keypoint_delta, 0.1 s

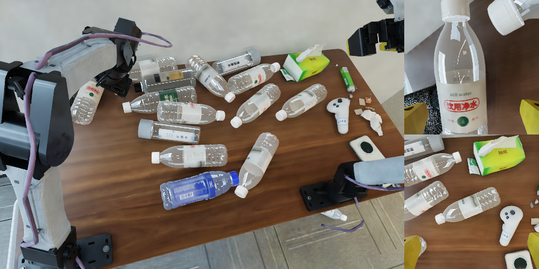R 446 368 453, -13 88 46, 97 1 24, 94. L -223 589 459, -46 84 30, 85 51 -12, 78. Camera 671, 10 88 46, 99 -12 0

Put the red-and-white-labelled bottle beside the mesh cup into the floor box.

R500500500 L476529512480494506492490497
